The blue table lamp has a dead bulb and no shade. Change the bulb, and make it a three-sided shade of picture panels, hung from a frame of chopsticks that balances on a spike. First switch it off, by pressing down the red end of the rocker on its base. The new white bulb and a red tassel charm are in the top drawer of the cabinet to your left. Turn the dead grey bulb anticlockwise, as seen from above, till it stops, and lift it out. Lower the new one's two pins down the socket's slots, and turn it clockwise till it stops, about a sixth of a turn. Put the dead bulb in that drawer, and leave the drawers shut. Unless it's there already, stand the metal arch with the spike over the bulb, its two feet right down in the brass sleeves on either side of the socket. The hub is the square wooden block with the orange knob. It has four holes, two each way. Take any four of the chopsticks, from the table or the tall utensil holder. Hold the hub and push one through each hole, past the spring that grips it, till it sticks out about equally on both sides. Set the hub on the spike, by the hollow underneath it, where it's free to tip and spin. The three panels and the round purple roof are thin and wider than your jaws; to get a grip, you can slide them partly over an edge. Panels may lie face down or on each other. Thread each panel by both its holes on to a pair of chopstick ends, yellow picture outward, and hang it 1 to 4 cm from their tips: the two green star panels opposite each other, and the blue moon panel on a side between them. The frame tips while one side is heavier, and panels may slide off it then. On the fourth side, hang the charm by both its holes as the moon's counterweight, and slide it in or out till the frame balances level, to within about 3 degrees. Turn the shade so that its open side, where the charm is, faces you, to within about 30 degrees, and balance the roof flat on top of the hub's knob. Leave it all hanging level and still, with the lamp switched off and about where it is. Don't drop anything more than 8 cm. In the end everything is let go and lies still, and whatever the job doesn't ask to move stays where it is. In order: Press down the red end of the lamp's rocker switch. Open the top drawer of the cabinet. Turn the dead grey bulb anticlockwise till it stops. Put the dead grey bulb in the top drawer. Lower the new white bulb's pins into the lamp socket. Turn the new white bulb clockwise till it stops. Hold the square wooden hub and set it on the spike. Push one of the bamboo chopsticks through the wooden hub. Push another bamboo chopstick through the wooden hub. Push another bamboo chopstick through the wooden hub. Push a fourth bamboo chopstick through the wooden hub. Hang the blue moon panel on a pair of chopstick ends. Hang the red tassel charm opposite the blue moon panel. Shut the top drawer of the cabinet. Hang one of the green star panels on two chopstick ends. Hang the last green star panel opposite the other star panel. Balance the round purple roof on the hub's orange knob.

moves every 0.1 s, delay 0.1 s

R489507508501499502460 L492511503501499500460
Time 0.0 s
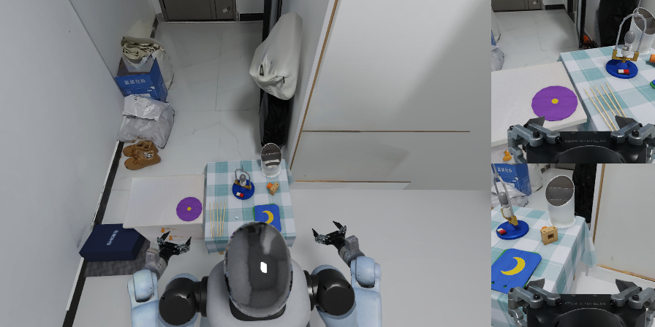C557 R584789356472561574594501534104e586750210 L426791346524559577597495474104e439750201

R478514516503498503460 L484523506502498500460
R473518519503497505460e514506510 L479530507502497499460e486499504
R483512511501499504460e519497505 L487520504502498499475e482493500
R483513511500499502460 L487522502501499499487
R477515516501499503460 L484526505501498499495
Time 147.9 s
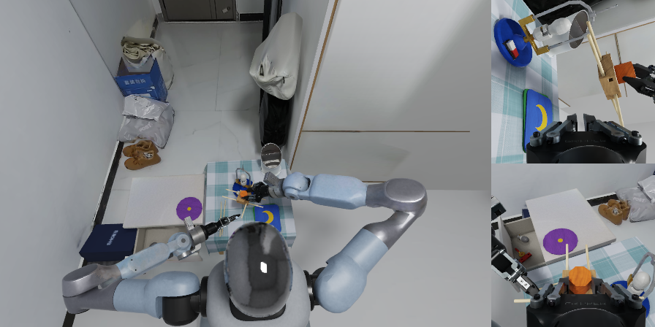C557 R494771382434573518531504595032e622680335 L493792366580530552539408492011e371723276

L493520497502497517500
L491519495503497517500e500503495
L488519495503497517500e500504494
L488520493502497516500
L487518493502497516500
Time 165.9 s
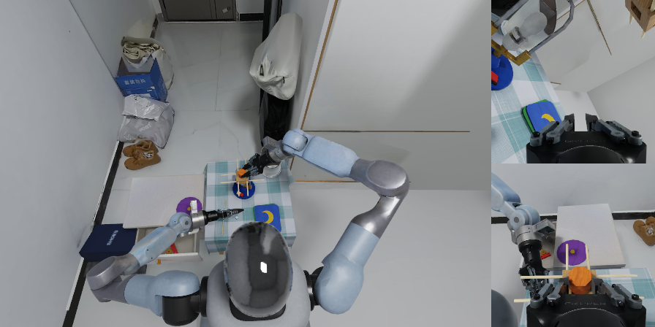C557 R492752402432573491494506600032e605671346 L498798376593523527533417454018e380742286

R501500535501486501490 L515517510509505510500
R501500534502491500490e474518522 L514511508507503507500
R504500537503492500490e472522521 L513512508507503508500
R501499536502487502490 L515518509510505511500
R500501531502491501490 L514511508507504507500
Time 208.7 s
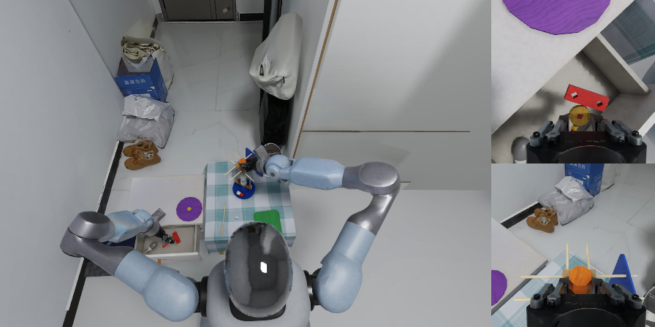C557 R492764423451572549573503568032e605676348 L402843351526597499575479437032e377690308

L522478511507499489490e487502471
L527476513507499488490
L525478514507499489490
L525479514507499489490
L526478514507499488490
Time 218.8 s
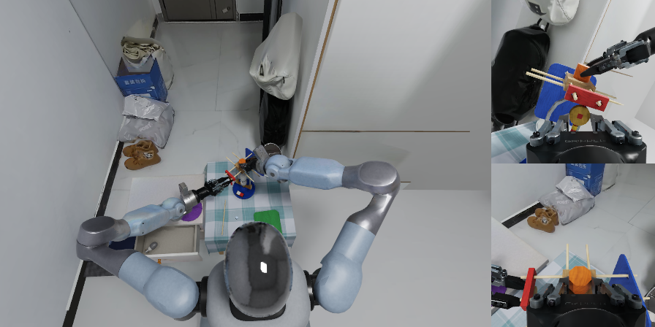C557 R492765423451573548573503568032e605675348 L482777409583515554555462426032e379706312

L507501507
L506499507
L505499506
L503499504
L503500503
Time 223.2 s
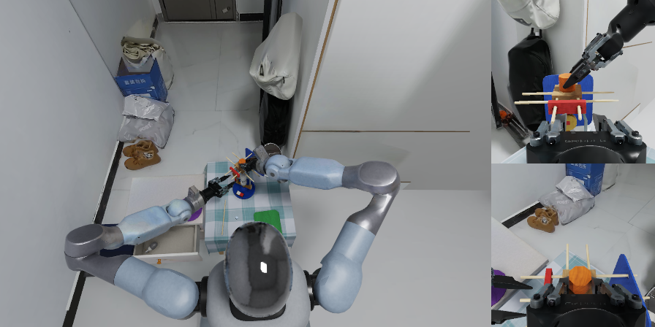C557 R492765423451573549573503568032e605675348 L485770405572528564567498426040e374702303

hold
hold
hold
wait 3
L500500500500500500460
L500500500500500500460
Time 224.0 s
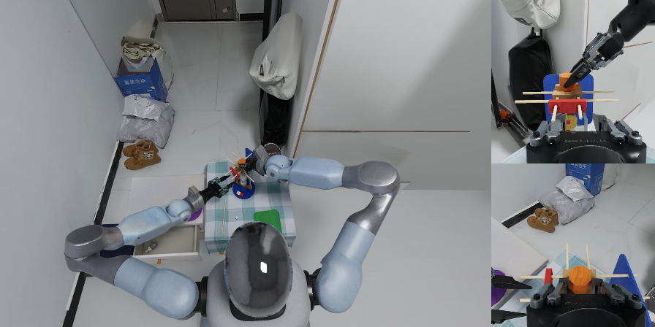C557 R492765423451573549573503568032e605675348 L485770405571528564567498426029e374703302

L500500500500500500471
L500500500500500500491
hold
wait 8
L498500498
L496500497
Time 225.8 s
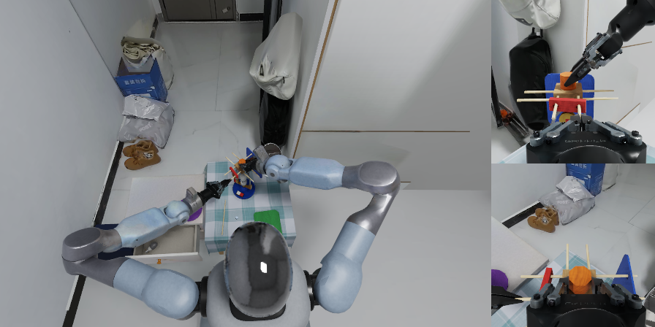C557 R492765423451573548573503568032e605675348 L483770404571528564567498426003e373703300

hold
L500500500500500500540
L500500500500500500540
L501500500500500500536
L501499500500500500517
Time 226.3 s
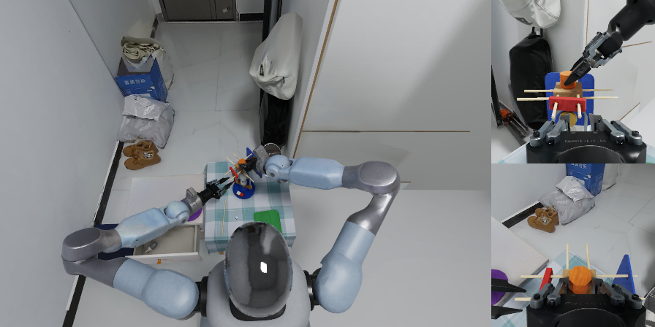C557 R492765423451573548573503568032e605675348 L483771404571528564567498426040e373703300

L501499500500500500506
hold
hold
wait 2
L496497497
L492496493
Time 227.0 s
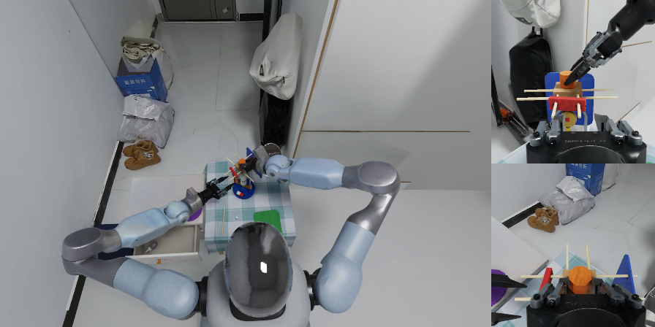C557 R492765423451573548573503568032e605675348 L483770403571528564567498426045e373702297

L485495487
L482493482
L477491479
L476490477
L485509487504497500500
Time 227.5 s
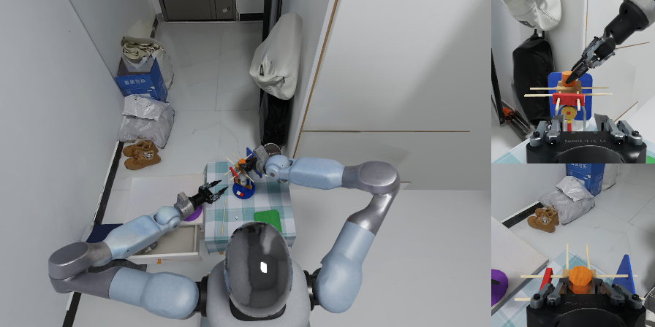C557 R492765423451573548573503568032e605675348 L473767394571528564567498426045e370702288

L497527497507493501500
L505543497505493502500
L499542492504492503500e505520516
L492540487503490503500e504522508
L490537485503490501500
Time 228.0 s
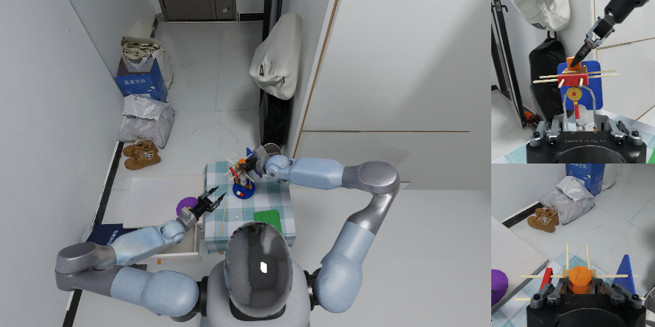C557 R492765423451573548573503568032e605675348 L469781393559522578578510438045e371707290

L490533481502491501500
L484532478501490501500
L482530476500490501500
L490521483499495501500e501513495
L487518484499495500500e499511490
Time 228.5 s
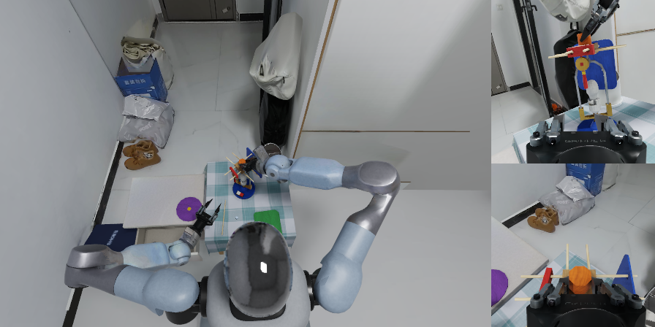C557 R492765423451573548573503568032e605675348 L464794384546521586586513451045e372714292

L479516483500492500500
L475524476499490501500
L485516484499494501500
L486516483498495500500
L479514482499493500500
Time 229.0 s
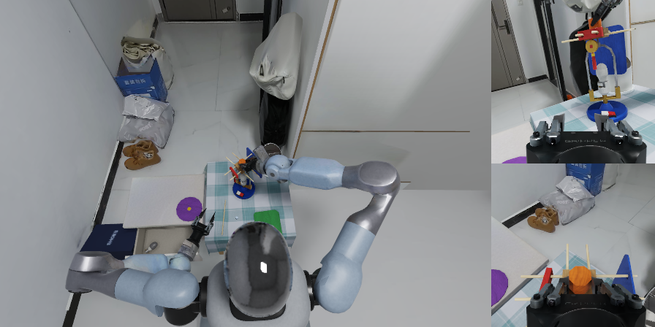C557 R492765423451573548573503568032e605675348 L454800377535520592592514462045e372718288

L474520476498492500500e498508484
L483514484498495500500e498506486
L481513484498494500500
L476512483499493500500
L472518476497492501500
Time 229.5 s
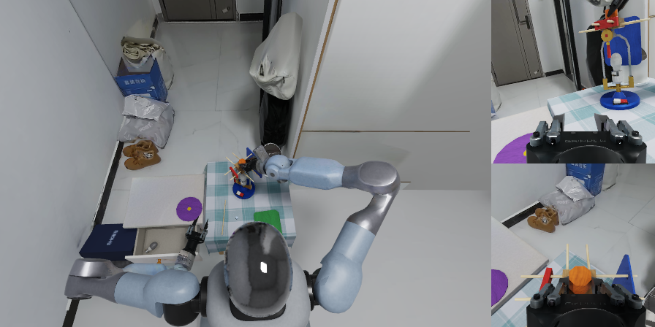C557 R492765423451573548573503568032e605675348 L444806368523522595596513473045e372721283

L481512484498495501500
L482511484498496500500e498500487
L475512482498494500500e498500485
L469516477496492500500
L482510485498496500500
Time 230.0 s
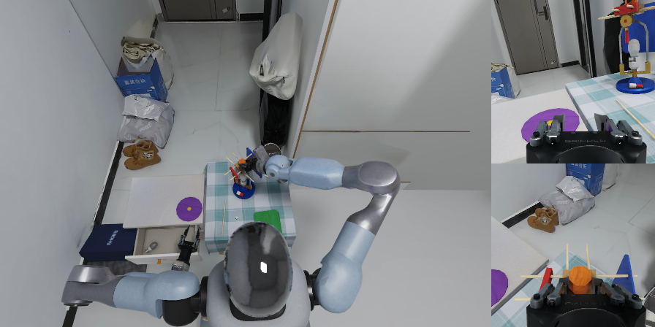C557 R492765423451573548573503568032e605675348 L432812358513526596598512484045e371721279

L481509486498496500500
L475512482497494500500
L469515477496493500500
L481510485498496500500e499498488
L480510485498497500500e498498476
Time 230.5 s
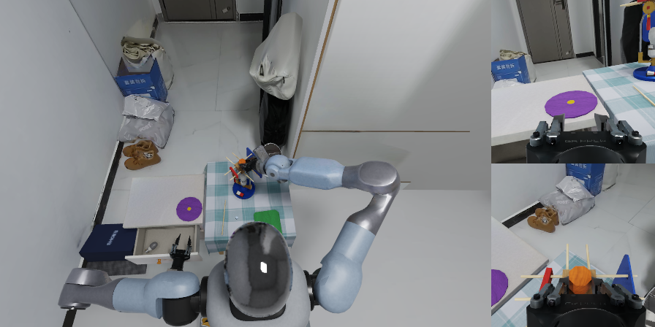C557 R492765423451573548573503568032e605675348 L422817351505529596599511492045e371720274

L475511482497495499500
L466514476496493500500
L479509483497496500500
L476510482497496500500
L471512481497496499500
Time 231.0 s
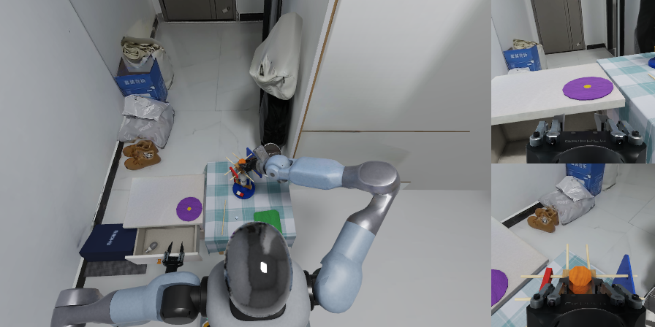C557 R492765423451573548573503568032e605675348 L412820344499533594600509498045e371719258

L465515476496494499500e510495444
L471510481497495500500e508495459
L470511480497496500500
L471512481497497499500
L466515478497496500500
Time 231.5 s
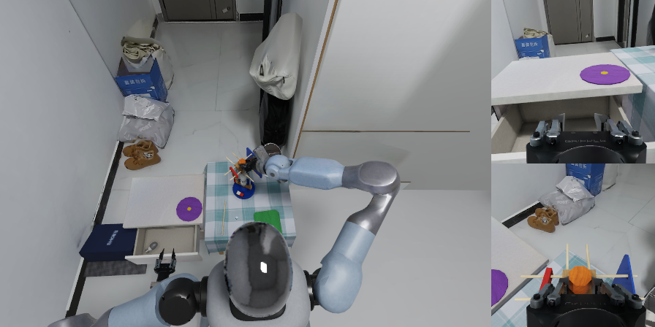C557 R492765423451573548573503568032e605675348 L400826335494538592600506504045e376717240

L477509486498497500500e512500470
L477511487498498500500e511501476
L473514485498498499500
L467519481497498499500
L479512488e514506478
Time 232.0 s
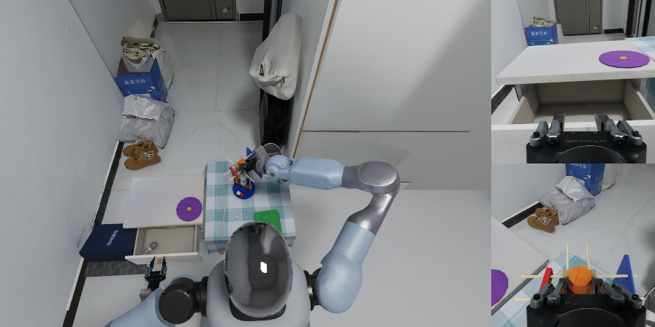C557 R492765423451573548573503568032e605675348 L389833327492541591600503507045e381719229

L478514490499500499500e515510479
L474519489499500498500
L466524487499500499500
L480515492e515515485
L481518493499501499500e519521483
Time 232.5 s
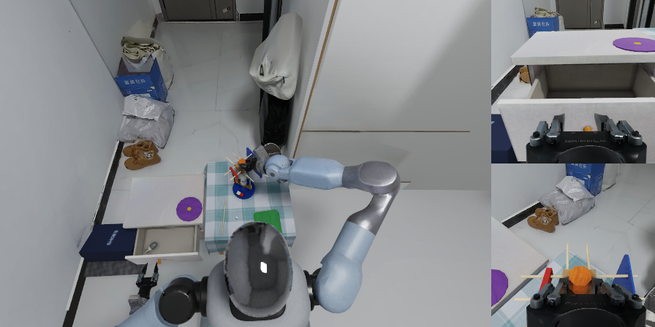C557 R492765423451573548573503568032e605675348 L379842322495543590600500505045e387725223

L477522495
L468528494500501499500
L480519495e517525494
L489508508e517519490
L494499521
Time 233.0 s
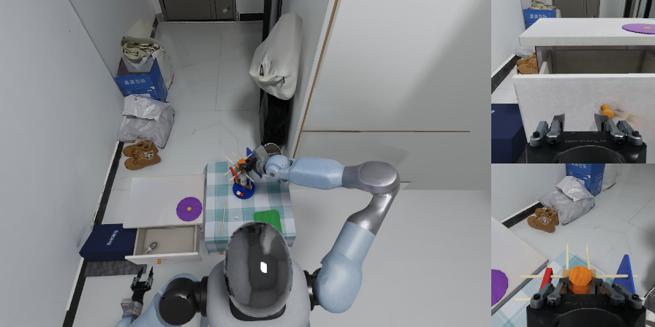C557 R492765423451573548573503568032e605675348 L372851320498545589600497503045e394736220

L496495528
L499497524e510514498
L500498525e513517497
L498496529
L498494538
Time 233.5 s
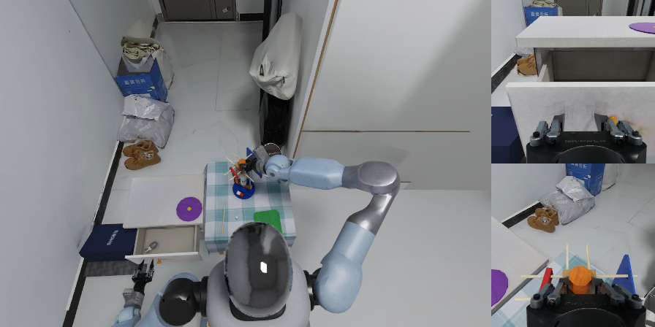C557 R492765423451573548573503568032e605675348 L371852332498545589600497504045e398742220

L498493543
L498493531e504514507
L499494530e506515507
L498496533
L498495528
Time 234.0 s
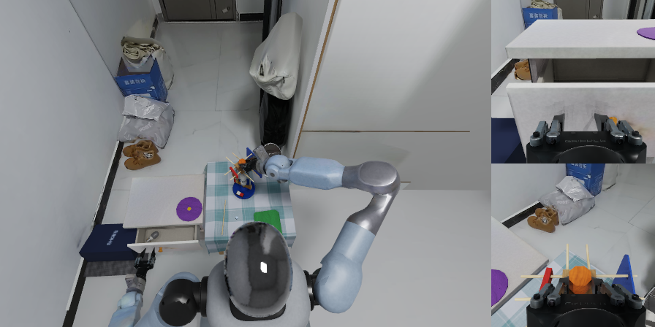C557 R492765423451573548573503568032e605675348 L370851348498545589600497504046e398748225

L498494530
L499498531
L499496528
L499495524
L498498520
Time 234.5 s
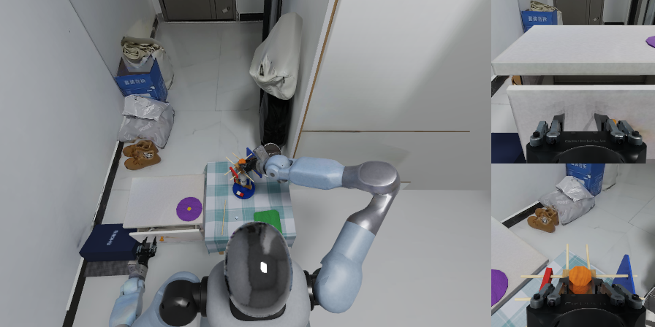C557 R492765423451573548573503568032e605675348 L369849360498544590600497504046e397753232

L498498520
L498498517
L498498514
L499498509
L499498507
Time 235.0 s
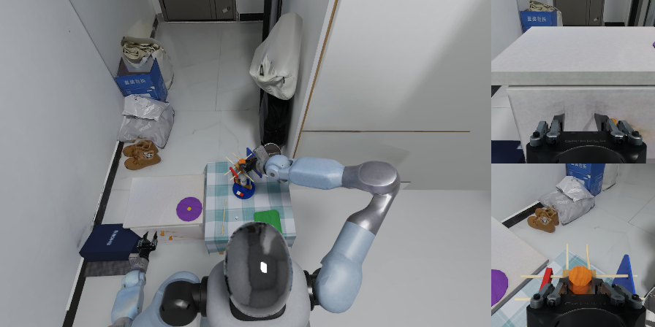C557 R492765423451573548573503568032e605675348 L369849367498544590600497504046e397755236

L499498507
L498498508
L498498508e503505503
L499498508e503505503
L499498508
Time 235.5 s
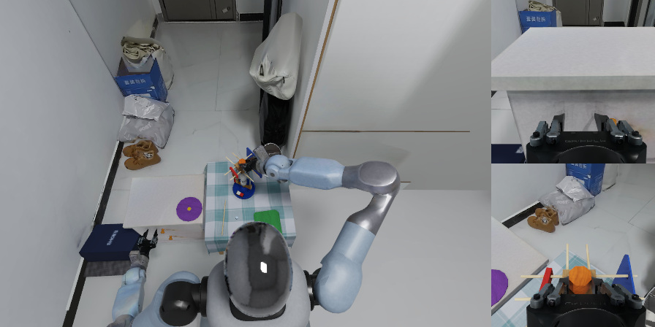C557 R492765423451573548573503568032e605675348 L369849370498544590600497503046e397756238

L499498505
L499498503
L499498502
L499498502
L499498502
L499498502
L499498502
L499498501
L500497495500500500472
L500495489500500500472
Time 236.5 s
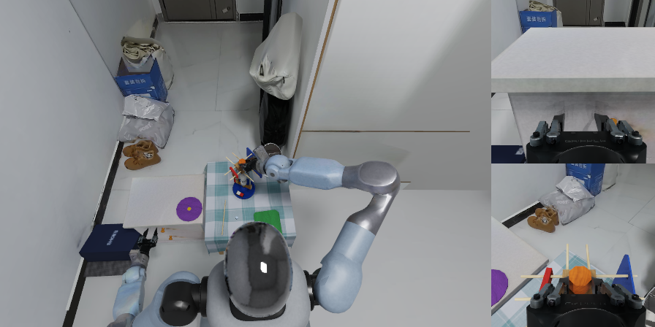C557 R492765423451573548573503568032e605675348 L368849371498544590600497504039e397755237

L501492480500500500480
L501492473499500500495
L514486471496503502500
L526481473493506503500
L537480483493508503500
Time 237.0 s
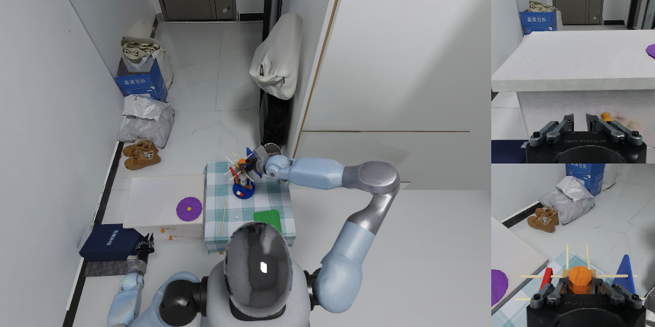C557 R492765423451573548573503568032e605675348 L373842360500548588600500501019e395747229

L538484491494508502500
L539486495494507501500
L538488498495507501500e498488493
L539488502496507501500e499493496
L538489504496506500500
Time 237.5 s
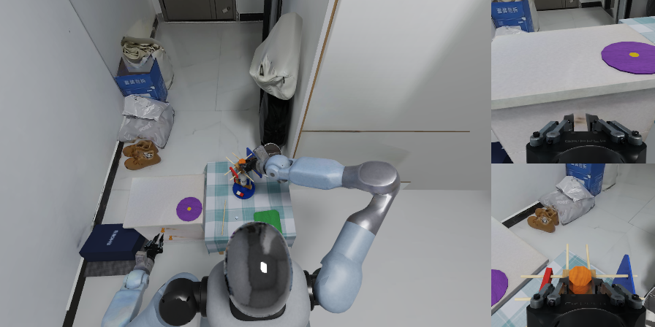C557 R492765423451573548573503568032e605675348 L390836359508556582599502489019e391737225

L525493502497504500500
L525494504498504500500
L530497505497505500500
L538493509497507499500
L524494506498505500500
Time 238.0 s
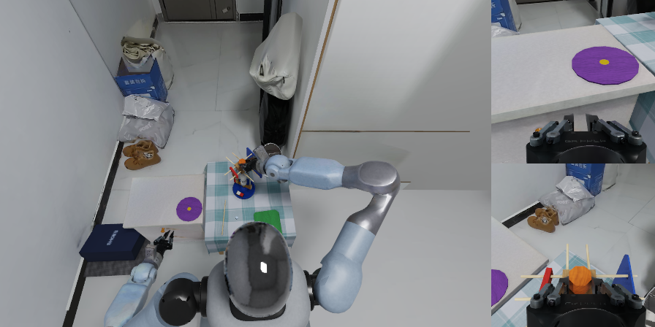C557 R492765423451573548573503568032e605675348 L405832363515560578598501480019e389737227

L524495506498504500500
L530497508497505499500e500508507
L538493512498507499500e500511510
L524495508499504499500
L525496507499504499500
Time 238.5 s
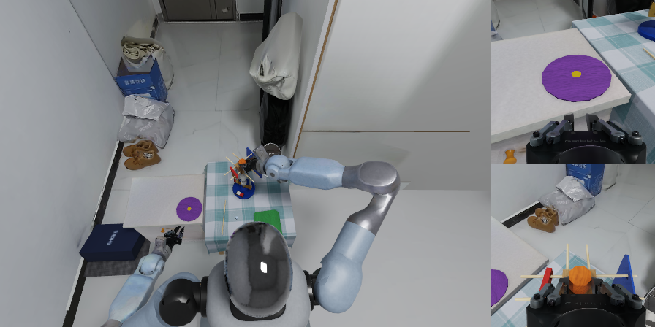C557 R492765423451573548573503568032e605675348 L418829367522562575596500472019e388739231

L530497508498506499500
L537493512498507498500
L524495507499505498500
L525496507499505498500
L530498508498506498500
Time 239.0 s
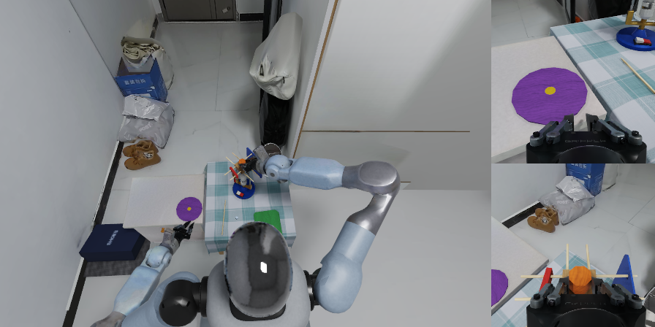C557 R492765423451573548573503568032e605675348 L430828372529564571593496464019e387743237

L537494511499507498500
L524495507499504499500e504512508
L525496505499505498500e505512508
L531496507499506497500
L536494510499507497500
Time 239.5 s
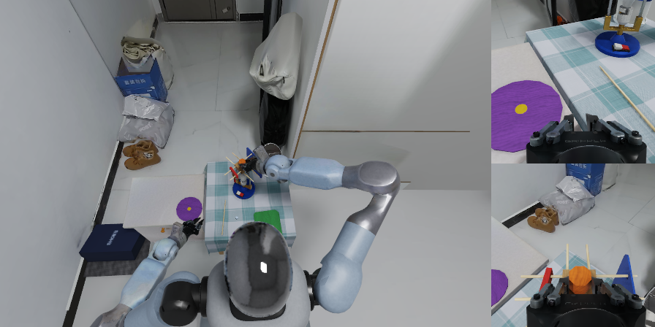C557 R492765423451573548573503568032e605675348 L445825377538564566589493455019e388748243

L524496506499505498500
L524496505500505498500
L531497504499506498500
L538495506499507497500
L524496505499505498500e499504516
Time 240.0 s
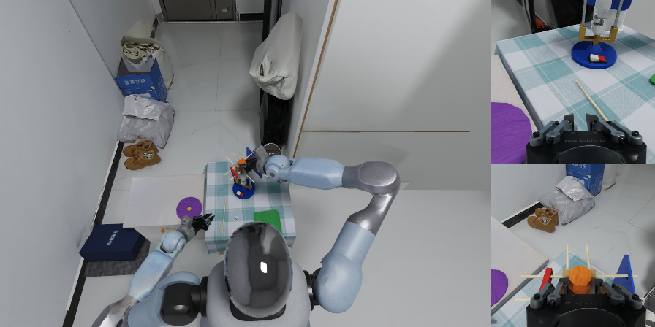C557 R492765423451573548573503568032e605675348 L460822380547563561584489446019e390754251

L523497503499505498500e498502517
L528498503499506498500
L537495504499507497500
L524497503499505498500
L523497502500505499500
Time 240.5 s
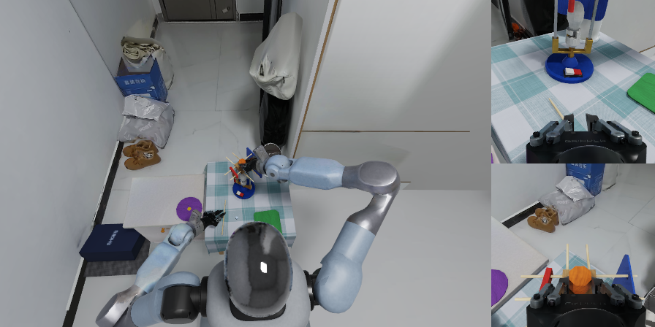C557 R492765423451573548573503568032e605675348 L473819383556561556578485439019e391758260

L529499501499506499500e502504521
L539496501499507497500e503506526
L522498502499505499500
L523499501499505499500
L530499501499506499500
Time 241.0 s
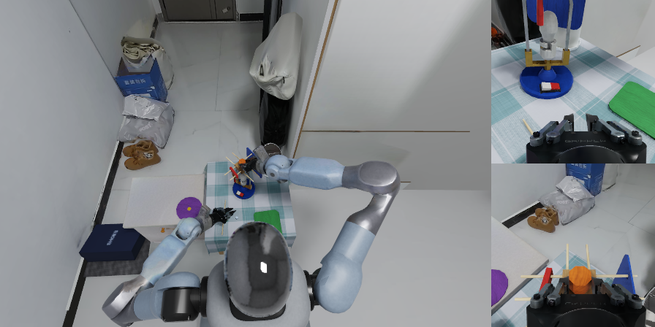C557 R492765423451573548573503568032e605675348 L486818385562561550571483432019e392760269

L539498500499507499500
L524499500499505499500e502500520
L524500500499505499500e501499522
L528504501499506501500
L538502500499507501500
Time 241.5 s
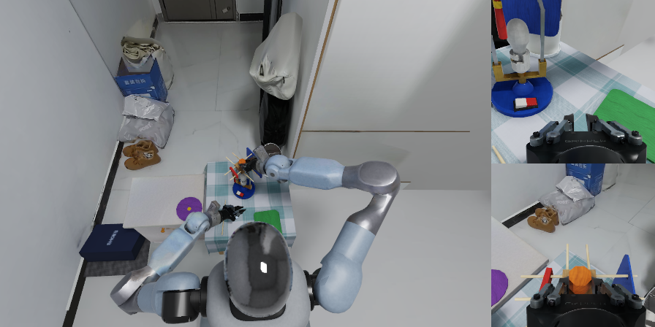C557 R492765423451573548573503568032e605675348 L501816386567560543564482425019e396763279

L524502500499505500500
L523505501499505501500e505499523
L529510501499506502500e509499530
L537509500499508502500
L523507500499505502500
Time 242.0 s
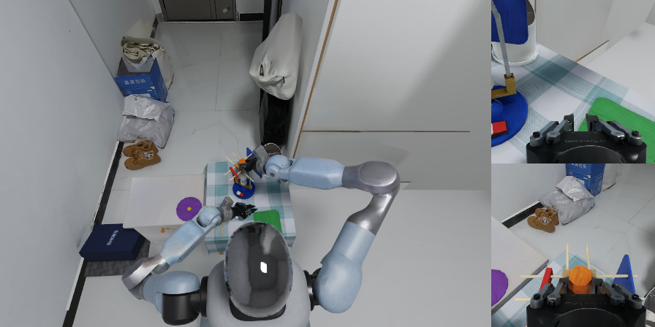C557 R492765423451573548573503568032e605675348 L516818387571562534555482419019e401765291

L517511501499504503500
L517515500499504504500e508496524
L519515499498504503500e508494526
L514513501499504503500
L511511501499503503500
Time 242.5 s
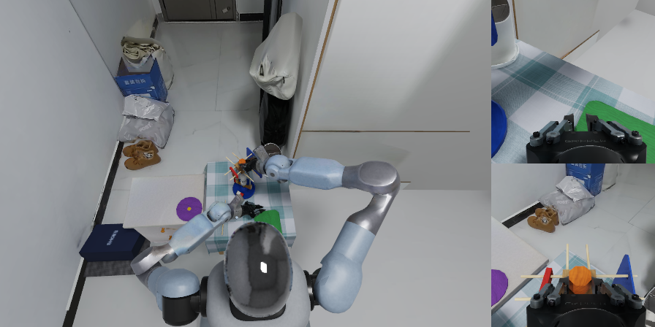C557 R492765423451573548573503568032e605675348 L525823388570566529551483415019e405765302

L509509499499502502500
L506506499e499492514
L502507498e495489513
L498509500
L498510498
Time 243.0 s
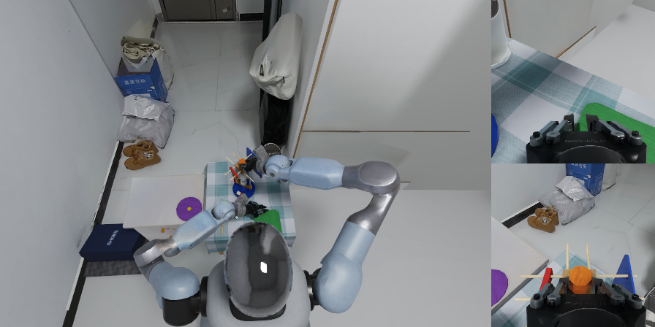C557 R492765423451573548573503568032e605675348 L527825388569567527549484415019e406762308

L499509498
L500508498e497492508
L500509497e497491510
L498508499
L498506499
